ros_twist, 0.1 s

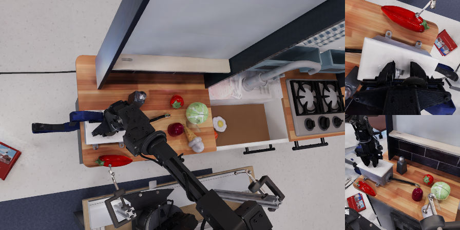R 236 104 180, 0 -1 -100, -31 95 -1, 25. Camera 158 247 800, 15 -43 -89, -10 -90 42

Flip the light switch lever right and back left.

twist: {linear: {x: -0.003, y: 0.004, z: -0.004}, angular: {x: 0.00, y: 0.00, z: 0.00}}
gripper: {position: 0.024}
